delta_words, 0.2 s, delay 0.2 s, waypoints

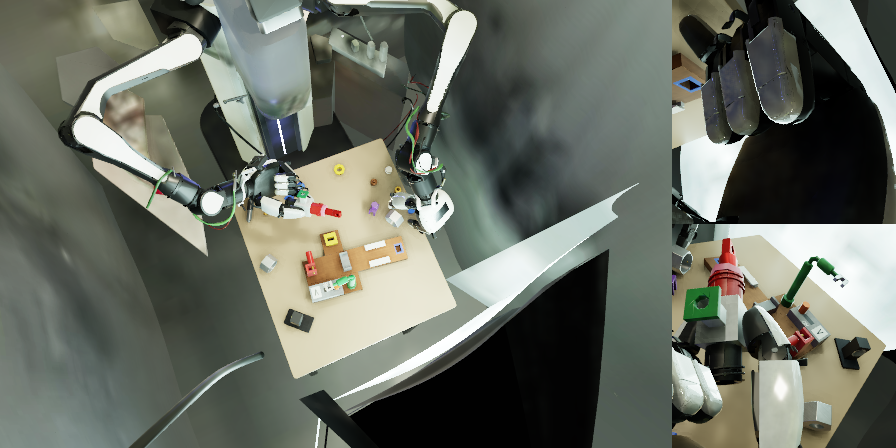R -74 1331 433, 65 51 -56, -35 -46 -82, 30, tips 43 101 66, 46 45 72, 22 75 5, 35 74 -9, 46 75 -28. L 172 1424 443, -68 69 -25, 70 50 -51, 51, tips 37 -112 75, 39 -36 77, 22 -73 14, 36 -74 -2, 51 -73 -16. Camera 1452, 0 96 28, 100 0 0

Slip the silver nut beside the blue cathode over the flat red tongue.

R up 1 tipaway 0 close 15t500500500i500500500 L left 10 down 9 near 7 cw 1 open 5t500501500i500499500
